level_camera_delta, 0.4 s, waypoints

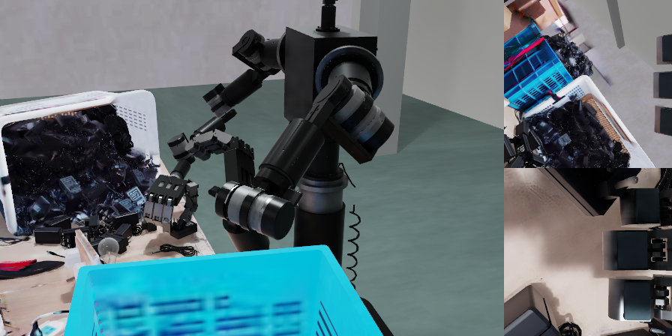R -261 841 1712, -5 99 9, 75 -2 66, 6, tips -113 -71 126, -95 -94 120, -62 -98 114, -40 -117 107. L -113 527 1378, -84 39 37, -38 -92 11, 73, tips -110 56 137, -129 139 139, -104 158 137, -79 176 130. Base. Camera 887, 0 34 94, 100 0 0

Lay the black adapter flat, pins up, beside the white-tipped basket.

R499504500500500500499t499500500i500500500m500500500r500500500 L500500500500500500499t500500500i500501500m500500500r500500500 B500500500
